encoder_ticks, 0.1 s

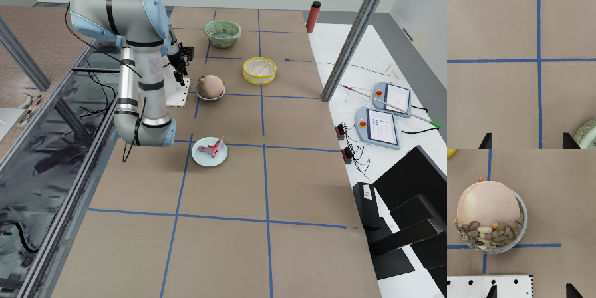R joints -5 -61 136 -122 75 95, 147 -116 188, 19 0 -98, -1 -100 0, 87. L joints -93 -88 -95 -88 -135 3, 479 852 244, 4 2 -100, -4 -100 -2, 87. Camera 422 -1139 995, -3 58 -82, 100 6 0
1994,1350,3595,659,2901,3130,87,986,1048,968,1042,512,2086,87

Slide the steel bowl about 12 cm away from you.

2002,1362,3535,707,2909,3123,88,986,1048,968,1042,512,2086,87
